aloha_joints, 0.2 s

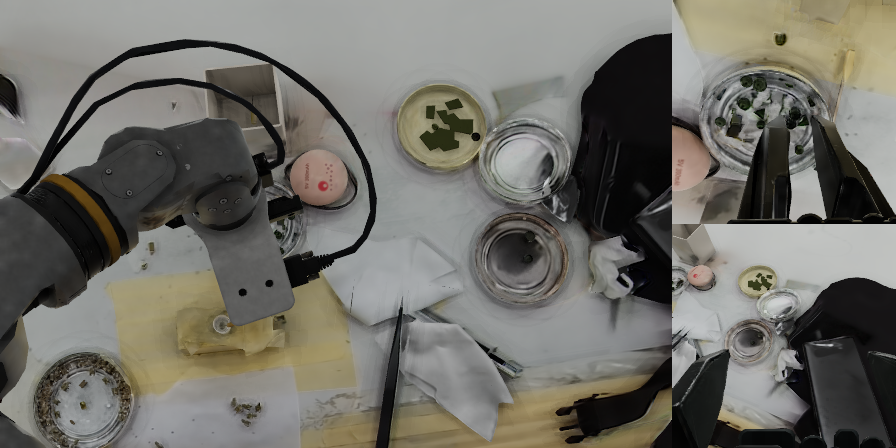R joints 22 -35 -68 -45 18 67 82, 167 -276 188, 75 33 -57, 39 -92 -3, 82. L joints -81 39 -92 18 13 -26 -67, 285 73 26, -1 0 -100, -22 98 0, 13. Camera 97 14 711, 26 -3 -96, -13 -99 0
[-1.417, 0.679, -1.598, 0.322, 0.219, -0.462, -1.169, 0.16, 0.385, -0.611, -1.191, -0.786, 0.322, 1.168, 1.424, 1.00]

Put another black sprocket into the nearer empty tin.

[-1.408, 0.665, -1.605, 0.336, 0.237, -0.465, -1.155, 0.15, 0.385, -0.611, -1.191, -0.786, 0.322, 1.168, 1.424, 1.00]
